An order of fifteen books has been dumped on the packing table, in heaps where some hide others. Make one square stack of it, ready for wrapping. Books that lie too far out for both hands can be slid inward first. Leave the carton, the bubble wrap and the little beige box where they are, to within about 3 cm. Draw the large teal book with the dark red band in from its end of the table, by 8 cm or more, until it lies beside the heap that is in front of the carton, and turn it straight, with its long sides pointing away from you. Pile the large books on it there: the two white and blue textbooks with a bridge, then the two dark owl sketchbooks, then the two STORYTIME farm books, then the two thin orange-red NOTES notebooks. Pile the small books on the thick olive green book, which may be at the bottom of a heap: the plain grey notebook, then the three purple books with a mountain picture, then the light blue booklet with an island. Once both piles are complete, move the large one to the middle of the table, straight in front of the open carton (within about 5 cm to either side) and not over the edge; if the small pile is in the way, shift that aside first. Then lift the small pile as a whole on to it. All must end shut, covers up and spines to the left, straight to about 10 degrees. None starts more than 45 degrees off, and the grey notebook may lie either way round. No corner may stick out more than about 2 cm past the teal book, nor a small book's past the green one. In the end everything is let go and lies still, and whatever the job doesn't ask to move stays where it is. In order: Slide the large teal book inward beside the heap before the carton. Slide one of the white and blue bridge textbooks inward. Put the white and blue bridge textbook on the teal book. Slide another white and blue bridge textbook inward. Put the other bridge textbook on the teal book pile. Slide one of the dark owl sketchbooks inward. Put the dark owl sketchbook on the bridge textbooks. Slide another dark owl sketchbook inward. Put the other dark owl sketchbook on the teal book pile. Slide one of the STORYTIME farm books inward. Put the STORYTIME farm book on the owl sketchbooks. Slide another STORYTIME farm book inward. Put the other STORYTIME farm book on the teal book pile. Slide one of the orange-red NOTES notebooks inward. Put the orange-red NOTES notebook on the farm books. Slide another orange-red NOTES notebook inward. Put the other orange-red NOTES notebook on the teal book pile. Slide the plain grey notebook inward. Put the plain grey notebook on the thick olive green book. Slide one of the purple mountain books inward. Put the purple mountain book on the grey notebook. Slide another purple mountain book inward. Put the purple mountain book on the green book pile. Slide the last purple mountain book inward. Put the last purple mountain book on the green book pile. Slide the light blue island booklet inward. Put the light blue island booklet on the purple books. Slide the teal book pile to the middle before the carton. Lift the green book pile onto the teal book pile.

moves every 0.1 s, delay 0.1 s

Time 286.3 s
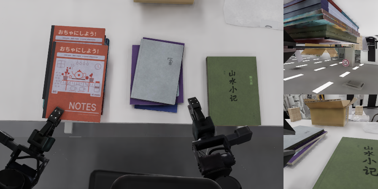C577 R542768306478543587510590458028e588708188 L438765298547500588499400500004e393689215

R502499505498502499500 L494503500
R501499505497502499500 L498503501
R501498507497501499500 L499503501
R502497508498501499500 L499503501
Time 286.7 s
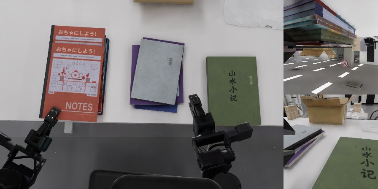C577 R543768308480547586511588454028e586709189 L436767298546500589499400500004e394690215

R502497509498502499500 L499504500
R501497507 L500503501
R500497504 L500502501
hold
